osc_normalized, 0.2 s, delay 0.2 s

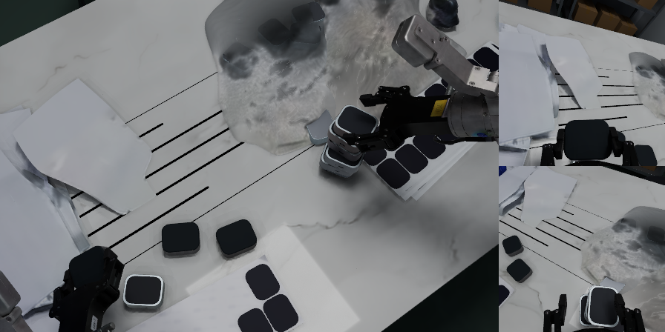R 433 -272 180, 62 46 -63, 59 -81 -1, 61. L 436 145 131, 81 -34 -48, -14 -90 41, 58. Camera 155 65 864, 38 -21 -90, -49 -87 0

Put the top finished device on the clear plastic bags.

[0.005, -0.032, -0.024, -0.031, 0.031, -0.034, -0.76, 0.005, 0.061, -0.048, 0.139, 0.018, 0.027, 0.53]
